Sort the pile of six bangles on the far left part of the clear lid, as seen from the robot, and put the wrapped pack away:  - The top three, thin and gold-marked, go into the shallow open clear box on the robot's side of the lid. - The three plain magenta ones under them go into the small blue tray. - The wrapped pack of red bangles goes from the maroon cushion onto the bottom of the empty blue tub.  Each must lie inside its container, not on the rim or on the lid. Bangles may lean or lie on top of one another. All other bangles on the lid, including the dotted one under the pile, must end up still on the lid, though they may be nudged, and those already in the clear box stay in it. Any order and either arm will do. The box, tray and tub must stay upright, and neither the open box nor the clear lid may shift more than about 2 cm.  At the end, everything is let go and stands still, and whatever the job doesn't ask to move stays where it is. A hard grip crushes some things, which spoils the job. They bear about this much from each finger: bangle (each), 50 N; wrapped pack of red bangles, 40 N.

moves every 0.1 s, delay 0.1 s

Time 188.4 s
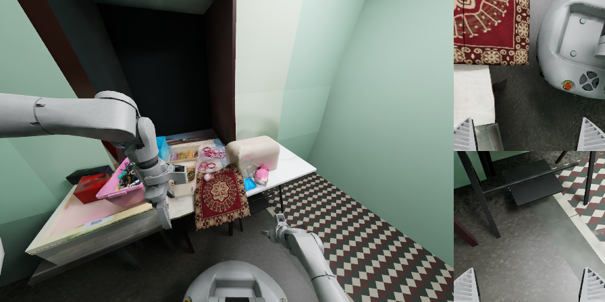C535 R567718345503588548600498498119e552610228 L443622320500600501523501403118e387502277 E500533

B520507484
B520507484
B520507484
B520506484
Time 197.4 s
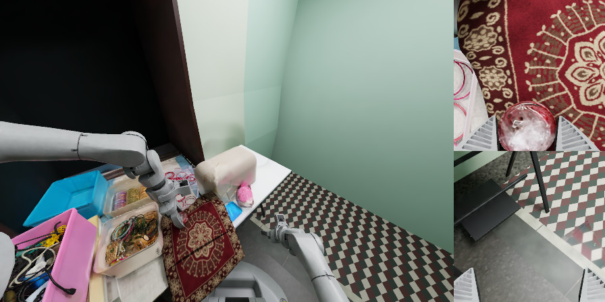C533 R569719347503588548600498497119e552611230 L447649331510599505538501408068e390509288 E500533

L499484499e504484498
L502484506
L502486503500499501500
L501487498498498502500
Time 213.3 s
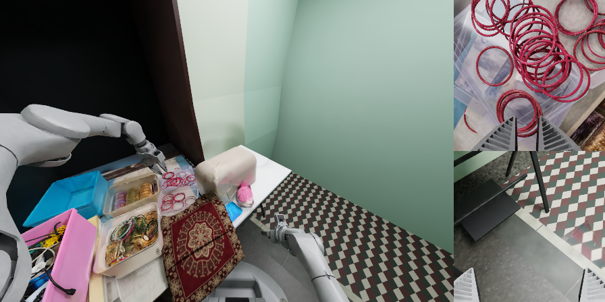C533 R569719347503588548600498497119e552611230 L401643400510598519459522411023e417524315 E500533

L500507497497495502500
L500506496497495501500
L500506496497496501500
L500506496497496502500
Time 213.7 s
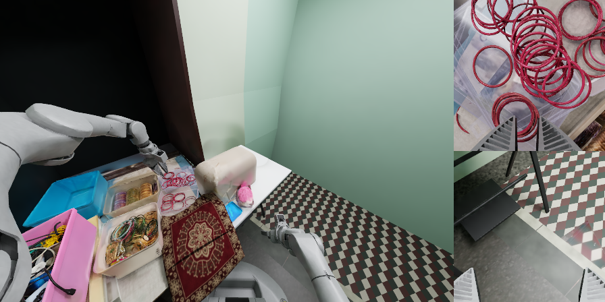C533 R569719347503588548600498497119e552611230 L402645399508598516464518408023e418524316 E500533

L499506497497497502500
L499504497498498501500e504505503
L498505498
L498504499
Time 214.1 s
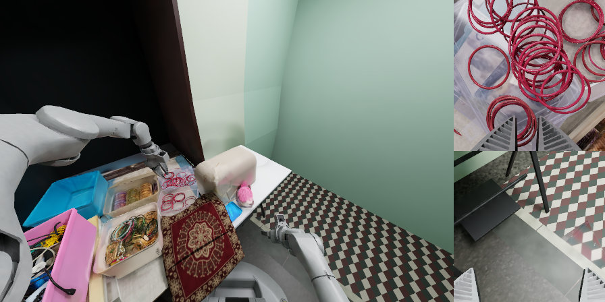C533 R569719347503588548600498497119e552611230 L403647398506599514467515407023e420525317 E500533

L499504500
L500504499
L500504500
L499503500
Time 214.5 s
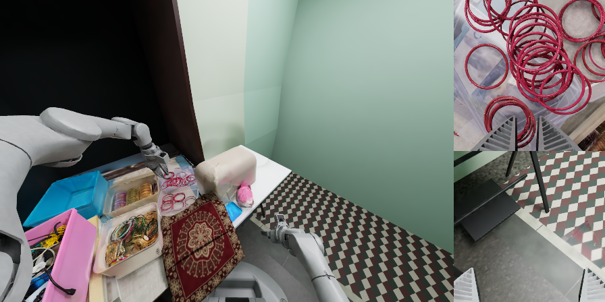C533 R569719347503588548600498497119e552611230 L402649398505599514467515407023e420527317 E500533

L499503499
L500503499
L499503499
L499503499
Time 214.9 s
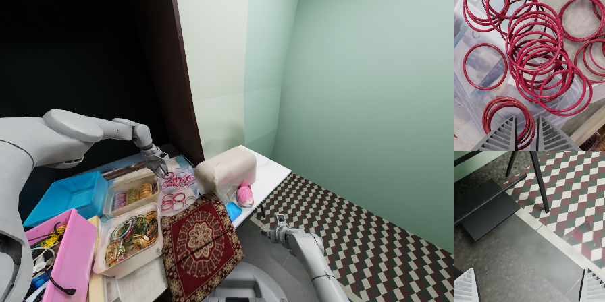C533 R569719347503588548600498497119e552611230 L402650398505599514468515407023e421528317 E500533

L500503500
L500503500
L500503500
L500502500
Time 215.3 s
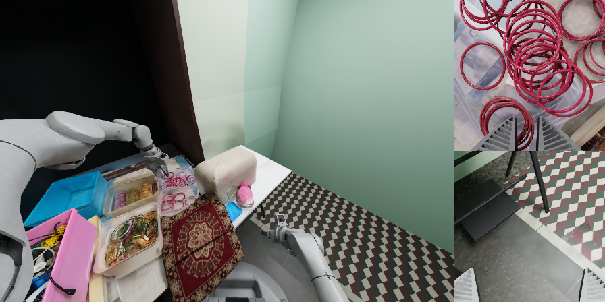C533 R569719347503588548600498497119e552611230 L402651398505599513468514407023e421529318 E500533

L500503500
L499502500
hold
hold
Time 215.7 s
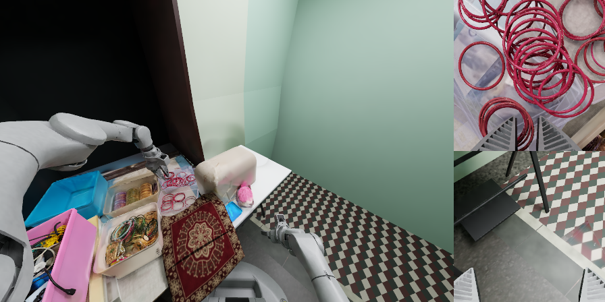C533 R569719347503588548600498497119e552611230 L402652398505599514468514407023e421530318 E500533

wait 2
L500500500500500500495
L500500500500500500495
L500500500500500500495
L500500500500500500495
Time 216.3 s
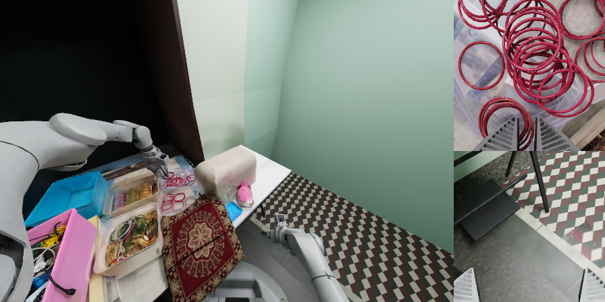C533 R569719347503588548600498497119e552611230 L402652398505599514468515407018e421530318 E500533

L500500500500500500495
L500500500500500500495
L500500500500500500495
L500500500500500500495
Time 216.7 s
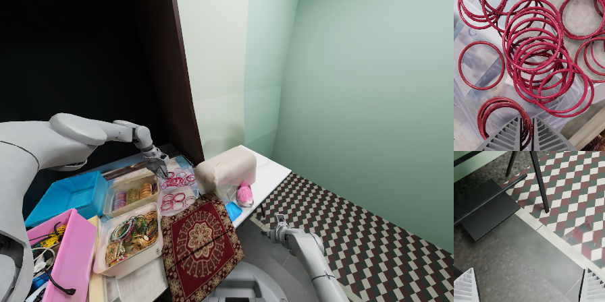C533 R569719347503588548600498497119e552611230 L402652398505599514468515407011e421530318 E500533

L500500500500500500495
hold
hold
hold
